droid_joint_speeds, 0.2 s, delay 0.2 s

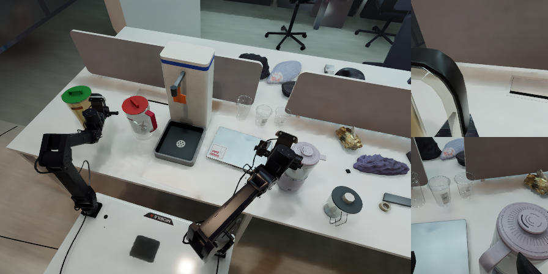R joints -34 64 75 -33 -18 -8, 332 -446 351, 89 -21 -40, -23 -97 0, 87. L joints 15 94 48 42 -7 6, 473 451 205, 92 37 -11, 36 -92 -12, 11. Camera -210 -290 1056, 58 15 -80, 27 -96 1

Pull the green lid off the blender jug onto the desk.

[0.11, -0.04, 0.07, -0.21, -0.34, -0.20, 0.00, 0.07, -0.55, -0.48, -0.09, 0.55, 0.01, 1.00]
